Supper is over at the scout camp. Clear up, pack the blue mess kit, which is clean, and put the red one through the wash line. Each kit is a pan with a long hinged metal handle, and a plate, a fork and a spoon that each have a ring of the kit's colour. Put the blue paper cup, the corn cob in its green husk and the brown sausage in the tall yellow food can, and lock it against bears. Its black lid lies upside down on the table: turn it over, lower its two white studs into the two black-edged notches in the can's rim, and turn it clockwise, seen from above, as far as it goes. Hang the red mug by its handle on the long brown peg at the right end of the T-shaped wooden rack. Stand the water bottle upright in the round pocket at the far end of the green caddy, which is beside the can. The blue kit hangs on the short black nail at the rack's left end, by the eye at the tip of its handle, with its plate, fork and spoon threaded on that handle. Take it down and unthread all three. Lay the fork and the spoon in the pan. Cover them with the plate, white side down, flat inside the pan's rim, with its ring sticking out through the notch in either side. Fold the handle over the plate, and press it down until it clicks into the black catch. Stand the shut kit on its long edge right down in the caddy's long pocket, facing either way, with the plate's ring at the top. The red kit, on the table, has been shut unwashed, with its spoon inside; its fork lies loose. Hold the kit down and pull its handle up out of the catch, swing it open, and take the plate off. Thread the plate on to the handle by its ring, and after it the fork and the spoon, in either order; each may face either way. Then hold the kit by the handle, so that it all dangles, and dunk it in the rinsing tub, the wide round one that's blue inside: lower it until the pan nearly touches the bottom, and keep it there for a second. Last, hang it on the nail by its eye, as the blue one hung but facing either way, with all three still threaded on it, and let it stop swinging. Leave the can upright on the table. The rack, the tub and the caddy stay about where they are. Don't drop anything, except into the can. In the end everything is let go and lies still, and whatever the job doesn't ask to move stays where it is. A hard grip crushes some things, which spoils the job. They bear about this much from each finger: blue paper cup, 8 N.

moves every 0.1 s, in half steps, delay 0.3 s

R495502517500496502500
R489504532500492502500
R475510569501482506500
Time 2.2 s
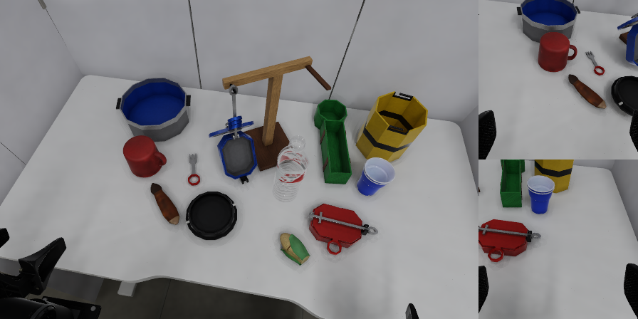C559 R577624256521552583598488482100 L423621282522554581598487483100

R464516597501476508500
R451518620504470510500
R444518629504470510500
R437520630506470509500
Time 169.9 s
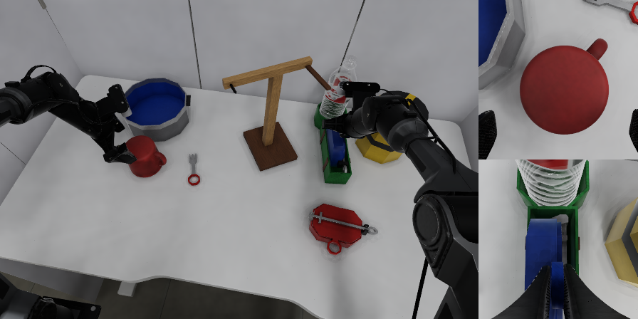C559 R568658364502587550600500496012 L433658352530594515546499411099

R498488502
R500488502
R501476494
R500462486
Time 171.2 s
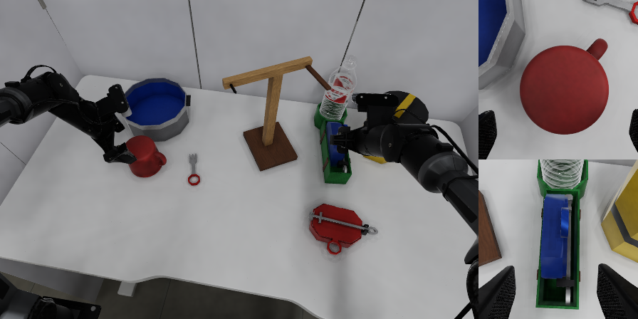C559 R565644345498577564600503500059 L433658352530594515546499411099

R463424401565504499500 L530566511500502500500
R471426399560506498500 L528568512
R475428399559506498500 L526562512
R483434408552506497500 L520548511
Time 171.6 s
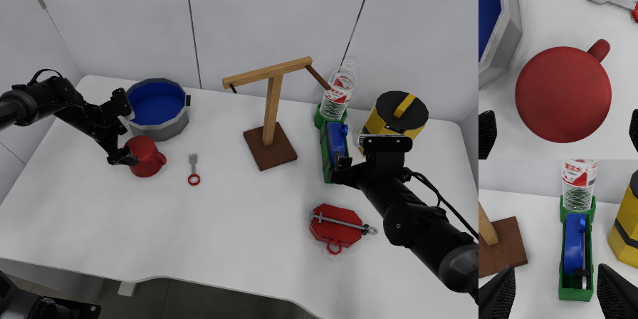C559 R558634328495549587600503504059 L435663352530594514546499411099

R490440416548506498500 L516536510
R499450431538506500500 L509522505
R502456441532506499500 L507512503
R505468457524506500500 L506506501500502500460
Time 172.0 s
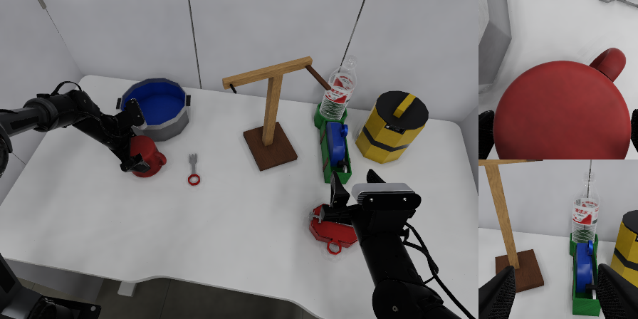C559 R552623311495521598600501505059 L438672353530594514546498411099

R509476468518506499500 L506506501500502500460
R510486484510504498500 L504504501500502500460
R509492492506504499500 L506504499500502500460
R506498497 L504504501500502500460
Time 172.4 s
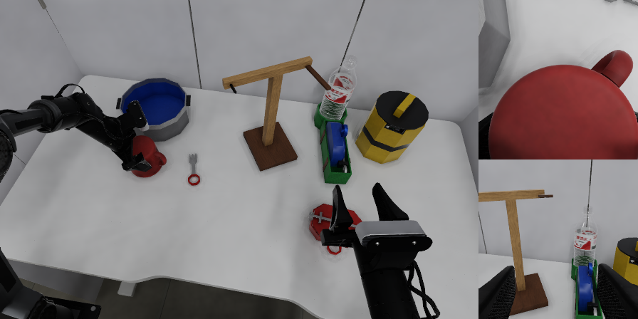C559 R550617302495505600600500505059 L438673354530594514546499411086

R506498499 L504504501500502500460
R506500499 L504504499
R504500499 L504504499
L504504501
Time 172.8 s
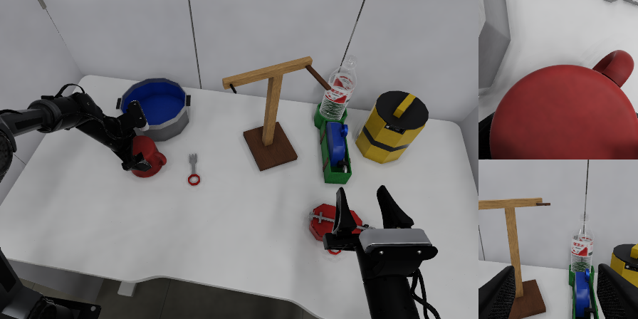C559 R551615300496500600600500504059 L438673354530594514546499411084

L502504500
L502504500
hold
hold
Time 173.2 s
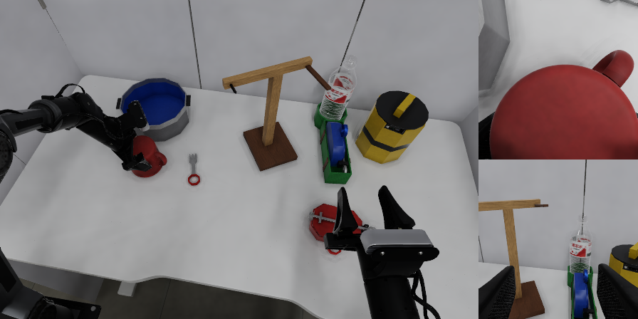C559 R551615300497499600600500503059 L439673354530594514545499411084

L500484500
L500466500
L510442496500498498490
L515418495502494498490
L546402486507486491490
L574392484514480486490
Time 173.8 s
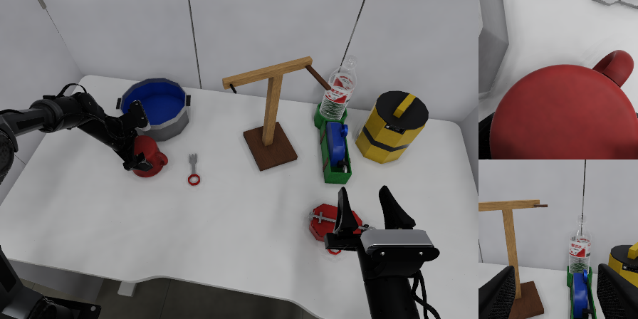C559 R552615300498499600600500502059 L440673354530594513545498411084

L600394479517472479490
L615402475516468473490
L622402480517464467490
L625400485516462463490
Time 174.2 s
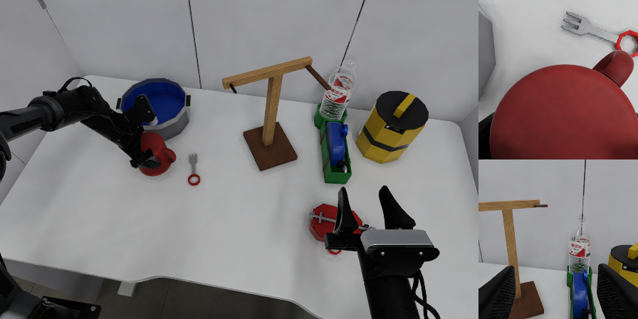C559 R552615300498499600600500502059 L449664350533593515550496413084

L626400489517464459490
L627398493517464457490
L627396493517466455490
L627394495516468453490
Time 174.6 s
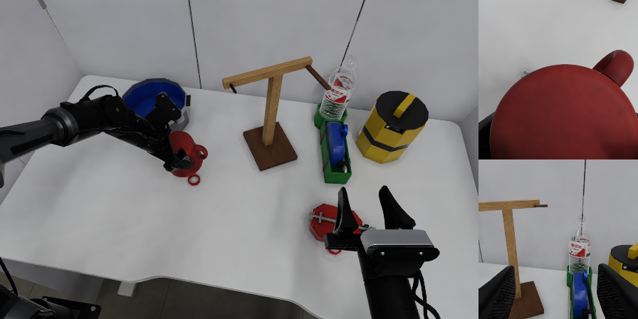C559 R552615300498499600600500502059 L470655344542588524562492422084

L629392495516470449490
L630388499515470447490
L632386502517470442490
L634386504516472439490
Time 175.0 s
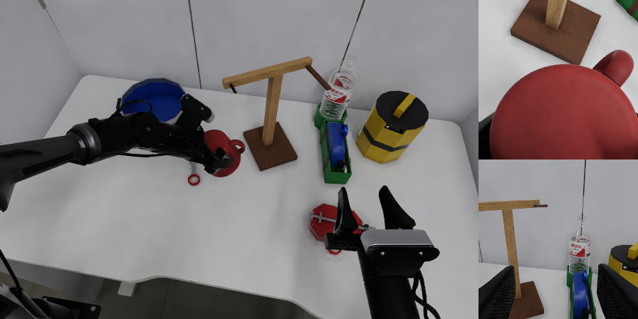C559 R552615300498499600600500502059 L492648339553578535571483432084

L635390508517474434490
L635388510519474430490
L633388518521474421490
L630386525526474415490
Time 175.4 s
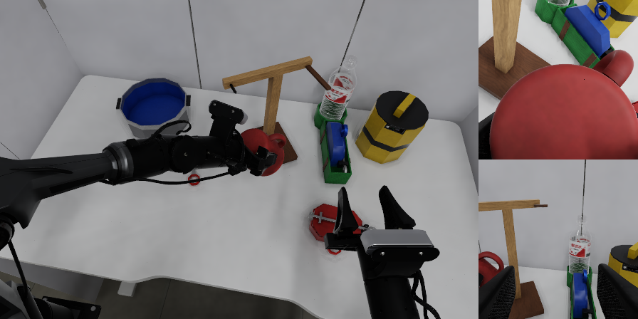C559 R552615300498499600600500502059 L515641336564562545574467441084

L605390535529476416490
L580390539529478420490
L548392543529482428490
L527392542528484437490
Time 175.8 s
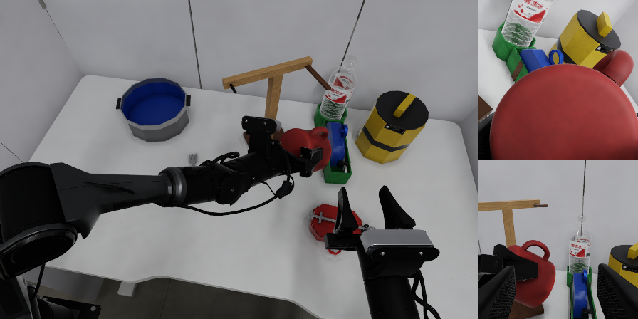C559 R552615300498499600600500502059 L538638336573537557567447449084

L510392535526488449490
L503394528525490457490
L497396519521494468490
L496398513518498475490
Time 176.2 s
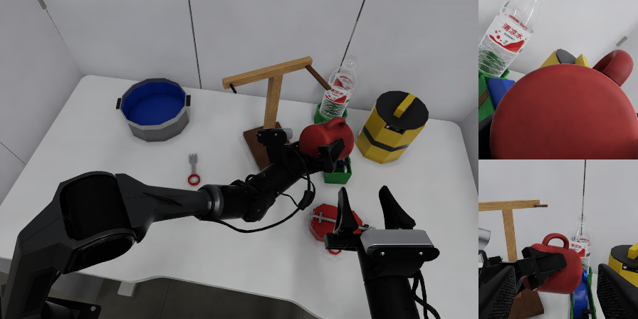C559 R552615300498499600600500502059 L547638340573512567556433451084

L495400509517498479490
L495402509517498481490
L495402509517498481490
L493404509517498481490
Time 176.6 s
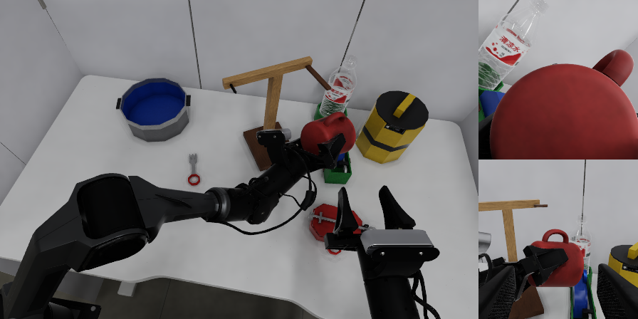C559 R552615300498499600600500502059 L548637342572505569552431450084

L493414509513498484490
L493434507510500488490
L493464507505500493490
L495492505
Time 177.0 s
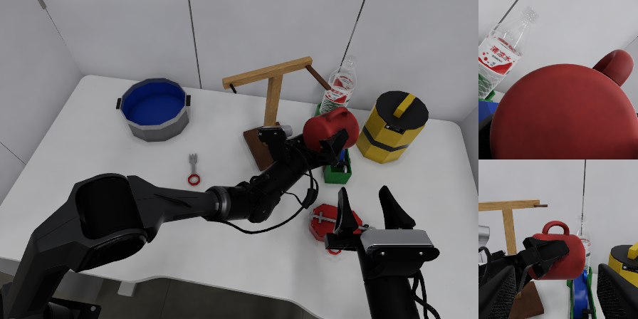C559 R552615300498499600600500502059 L549631342572499569550431448084

L498508502
L500512500
L502512500
L502510498
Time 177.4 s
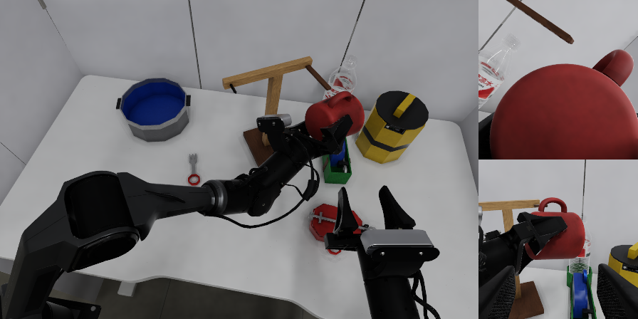C559 R552615300498499600600500502059 L548623344572492569546431445084

L500510500
L502510500
L502510500
L500508498
L500508500
L500506500
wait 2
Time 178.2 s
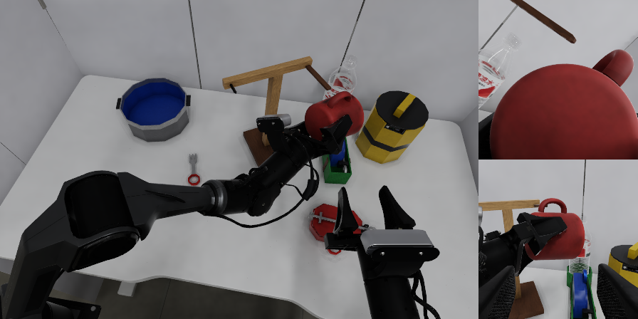C559 R552615300498499600600500502059 L548624344572493569546430445084

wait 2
L491496510504498497490
L485492521507498495490
L480492536509498494490
L475494547507498493490
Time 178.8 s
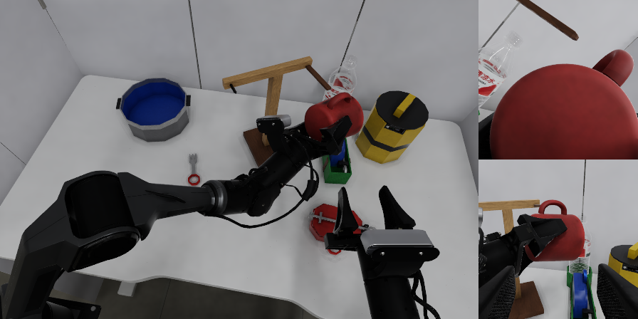C559 R552615300498499600600500502059 L548624344572493569546430445084

L474496553505498495490
L477494555503500495490
L480492552503500495490
L475494557501498494490
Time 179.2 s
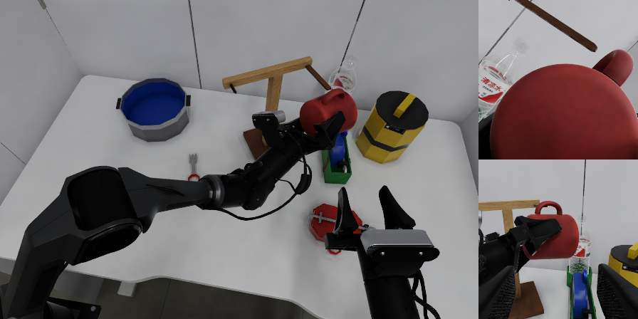C559 R552615300498499600600500502059 L545625348572491569546431444084

L477506546499496496490
L489512530
L496508513
L501506504
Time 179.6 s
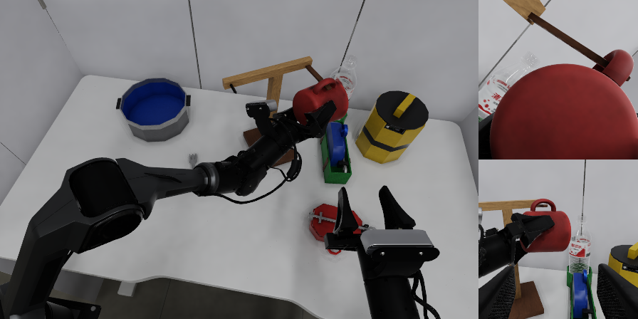C559 R552615300498499600600500502059 L542625356572489569545432442084

L501506504
L501506504
L501506504
L501506504
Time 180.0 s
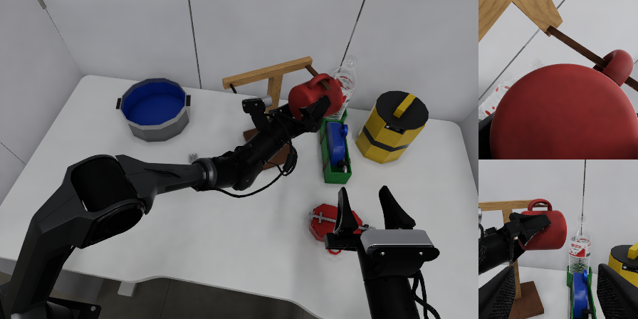C559 R552615300498499600600500502059 L541626358571488569544431442084

L500504502
L500504502
L500504502
hold
hold
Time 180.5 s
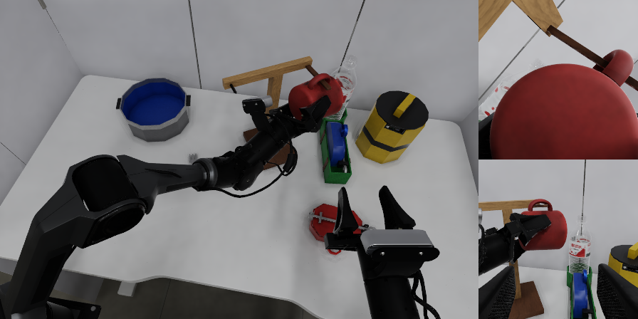C559 R552615300498499600600500502059 L541626359571488569544432442084

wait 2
R505500503496500501500 L498506500
R510498509494500503500 L498510500
R514498512490498504500 L500508500498500500516
R514492514488498504500 L498508500498500500516
R529494515483500505500 L488512486498500500514
R547500516479504506500 L477518471
R578518507467512508500 L458526454
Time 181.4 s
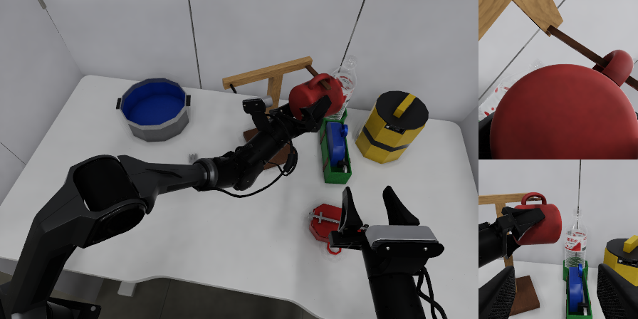C559 R554616301499504600600501501059 L541626359571487569544432442092

R597532498459518511500 L450528441
R603546473449524512500 L449530423493506507460
R600556455441526514500 L453532411490510514460
R580558434437526512500 L464550394481520532463
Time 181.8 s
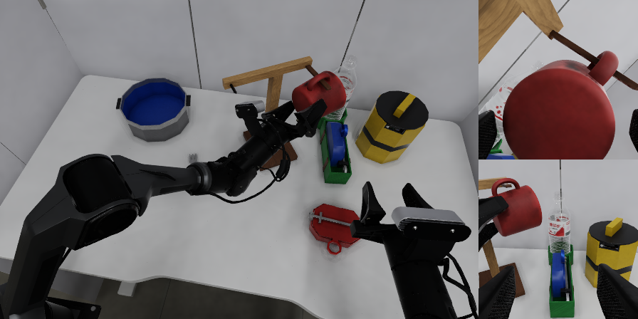C559 R565618303505518598600504494059 L536626355571486569544432442099

R564556420435526513500 L470566381471528547482
R553550414437526511500 L477592384464534561493
R546542413442526506500 L476614392457534570500
R535528427454524506500 L482632402454532575500
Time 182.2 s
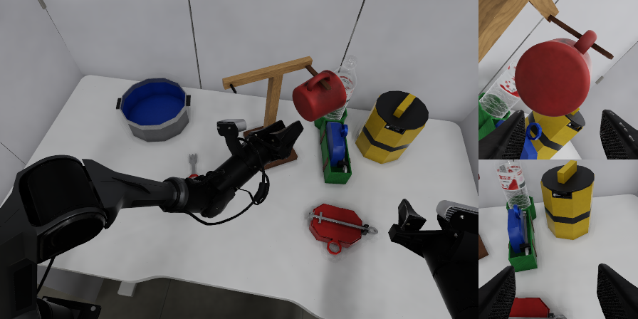C559 R581627296516548586597508477059 L528629342575495566546432443052

R528518439464522504500 L488640403452530577500
R525506455476520504500 L501640394454526575500
R521500468484516503500 L514632388458522574500
R513496484492510501500 L525618380467518570500
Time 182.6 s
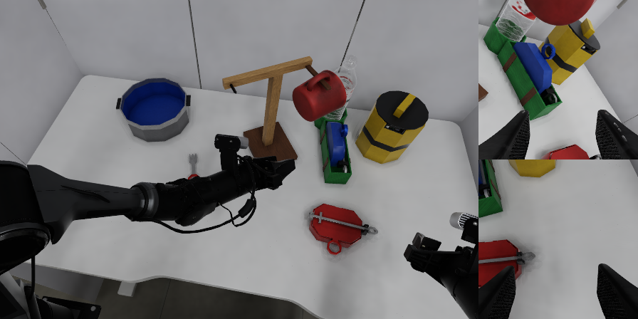C559 R587635283523573565593503464059 L525642326580534549558438448049

R509494492496506499500 L526614374473514569500
R508492497 L527606372487506567500
R506492499 L528596374499500565500
R504492499 L533578395517492556500
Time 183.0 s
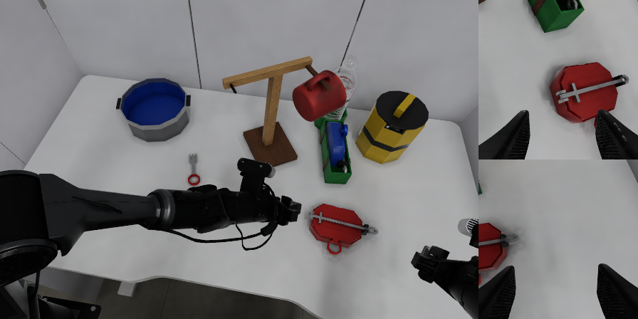C559 R589636278526578556591501458059 L529658309567568529572451451049

R504492499 L538560413531488550500
R502496500 L542536448540480536500
L545518476549474526500
L533504503545472517500
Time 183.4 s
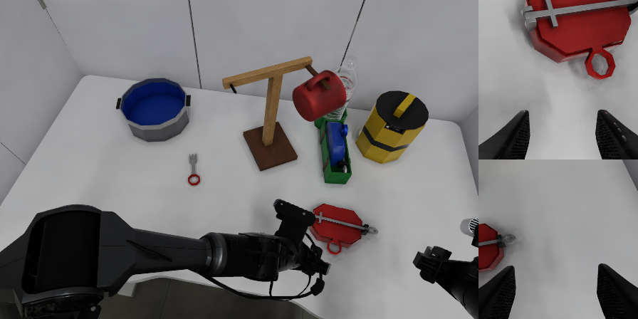C559 R590636278527579556590500456059 L539670289545585528582474450049

L521498519542472511500
L509496527534476509500
L503494528529478505500
L496496525523480506500
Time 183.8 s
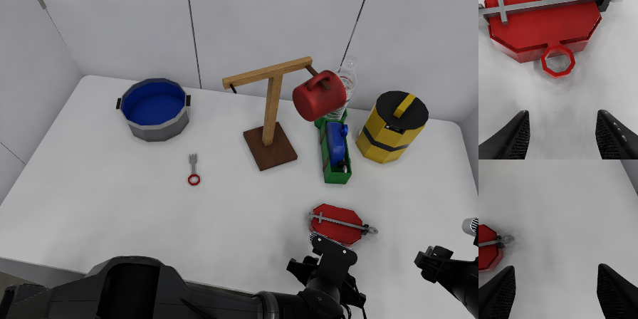C559 R590635278528579555590500456059 L550672283534580550588492454049

L493498521521482505500
L488502514515488506500
L483506507509492507500
L482508503507494507500
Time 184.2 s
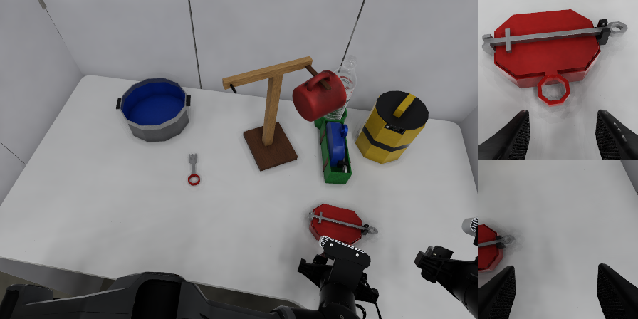C559 R590635278528579555590500456059 L554670287529572564592497462049

L482508503505494507500
L482508503505494507500
L482508503506496509500
L486508502505496507500
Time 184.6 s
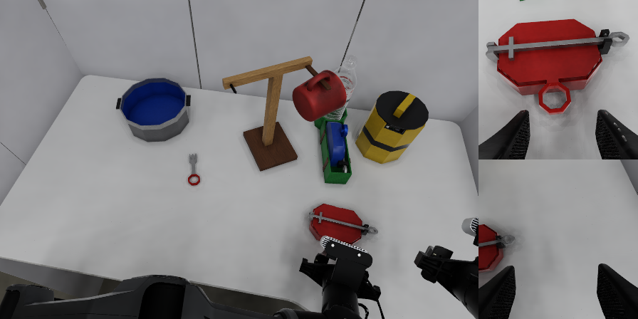C559 R590635278528579555590500456059 L554669288528570566593498464049

L490506502503498506500
L496502501
hold
hold
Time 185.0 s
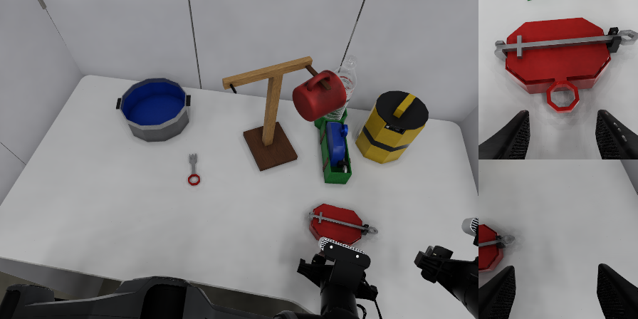C559 R590635278528579555590500456059 L553670288524569568594501465049

hold
hold
hold
L506512513500496498500
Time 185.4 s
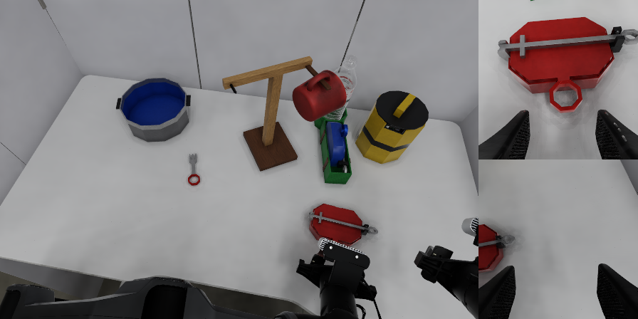C559 R590635278528579555590500456059 L552670288524569569594502466049

L512524526499494496500
L515536540501492496500
L516542550502492498500
L514536546500494498500
L509526539
L504512526
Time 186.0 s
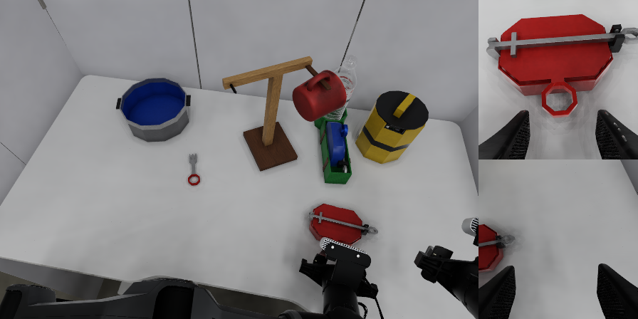C559 R590635278528579555590500456059 L555674290523568569595501468049

L504504512
L505500505
L505500503
L505500503500500498460
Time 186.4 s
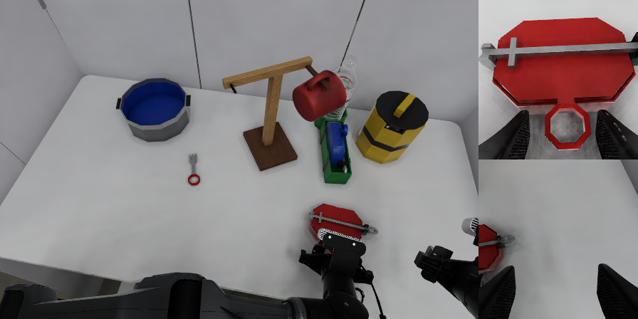C559 R590635278528579555590500456059 L555679296521568570596501471049

L505500503500500498460
L503500504500500498466
L502500502500500498470
L500500502500500498470
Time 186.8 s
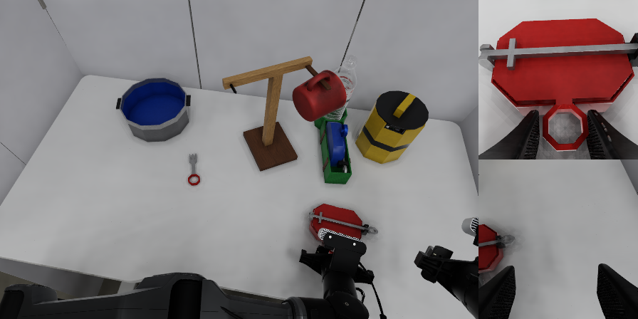C559 R590635278528579555590500456059 L556679296521568570596501471033

L500500502500500500470
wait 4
L500486500
L498470502
L491460508496508501490
L486454512494516501490
L470444525490534502490
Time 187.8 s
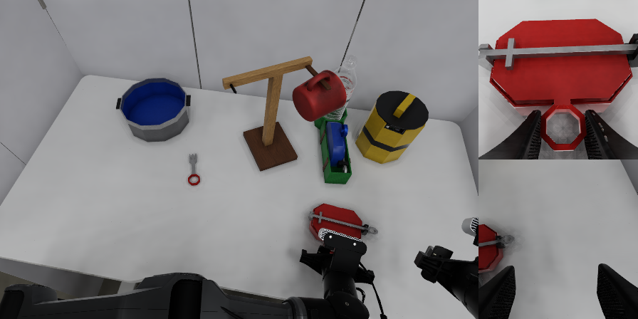C559 R590635278528579555590500456059 L556679297521568570595501470031

L458438537486548500490
L439434549484564499490
L428428555484572499490
L418440542487570494490
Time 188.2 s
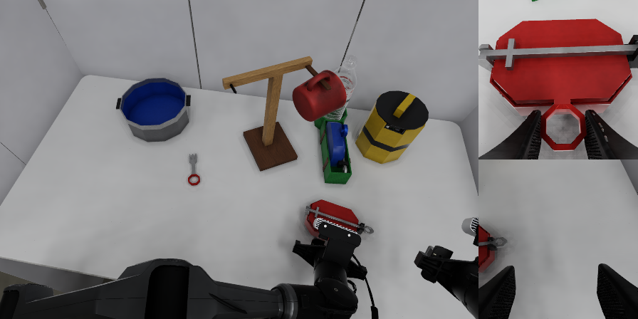C559 R590635278528579555590500456059 L551675299526573564592503460031

L413452527490566491490
R486508502498492500477 L413476500496554487490
R470516503494484501477 L418488481499548482490
R440538506486468502488 L423502462501536480490
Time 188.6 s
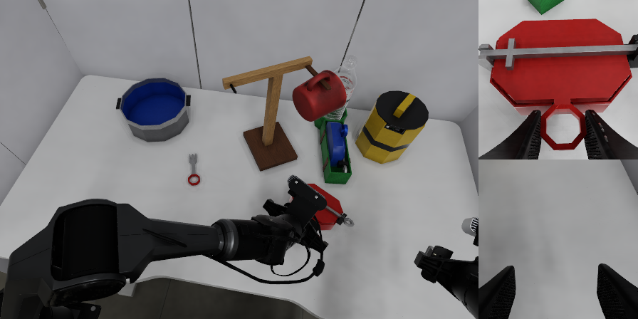C559 R590635278528579555590500456059 L536667309544580542572497431031

R452538502488474502500 L458496468505520483490
R437550500482466503500 L460502464509512482490
R415560502480456501500 L456506455515504483490
R389574504476442502500 L442516445522500484490
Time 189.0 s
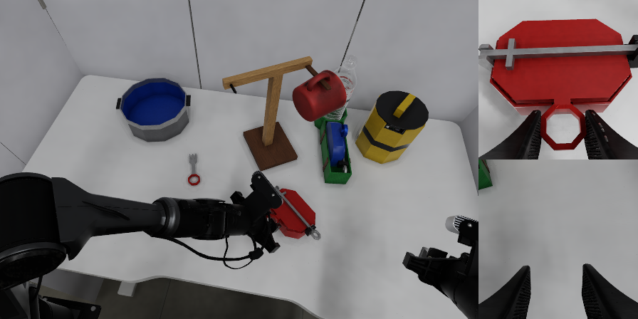C559 R584637280521580556594499467036 L519669306555579527553492415031

R381576502474440502500 L446516446525496490490
R378572500476440500500 L460506454523494492490
R377566494478442500500 L483502472519494491490
R377562490478446500500 L494508487515496491490
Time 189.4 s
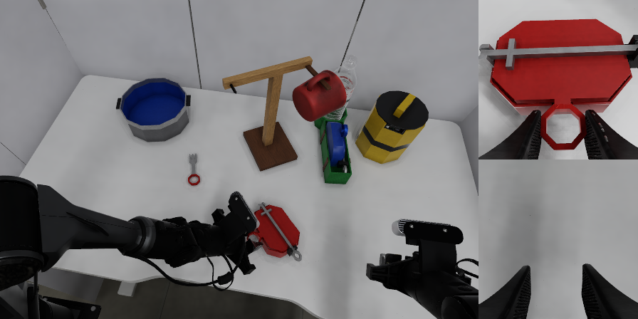C559 R569647280505587549600498493036 L510674297559576527548494413031

R389556488481452497500 L504510497509496490490
R397548489484458499500 L506516501507498493490
R414534494490468500500 L506508501503498495490
R424526496492474501500 L504506497
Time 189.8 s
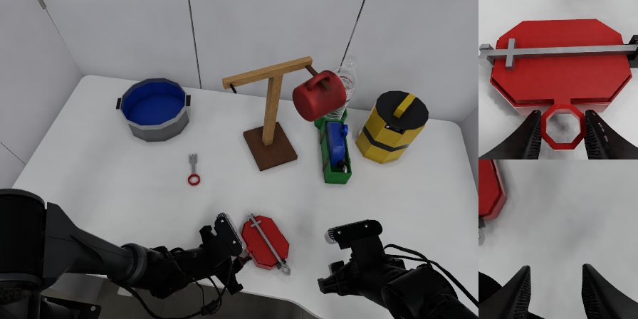C559 R549658279492593535596498528036 L505677292560572535549500413031

R445520497494482501500 L501504494
R457514497496488501500 L501504494
R475508498498494502500 L501504494
R486502500 L501504494
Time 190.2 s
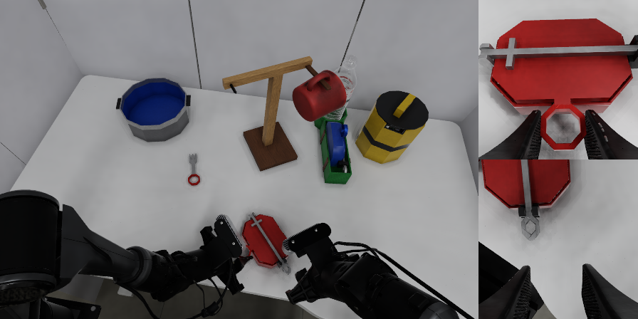C559 R536665278488596525588499547036 L506678293561570537551501414031

R494498503 L499502496
R496498503
R496498501
R496498501
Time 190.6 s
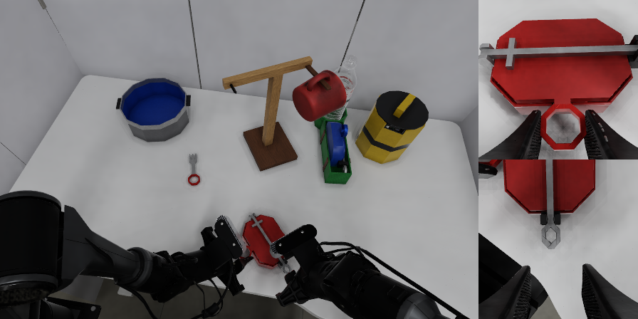C559 R532666277487596523586499551036 L506678292562570537550501414031

R496498501
hold
hold
hold
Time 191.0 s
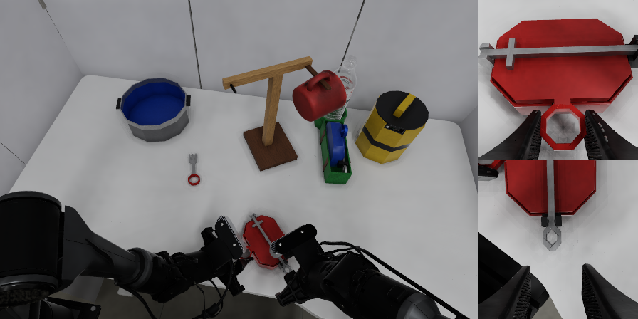C559 R532666277487596523587500550036 L506678292562570537550501413031

hold
R497510505
R495520509
R492538513
R490552514500498500500
R492554512
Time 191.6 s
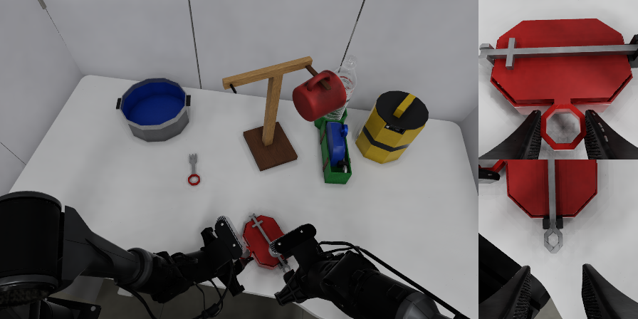C559 R531667278486596523587500550036 L506678292562570537550501413031

R497550509
R504540501
R506532499
R509522494
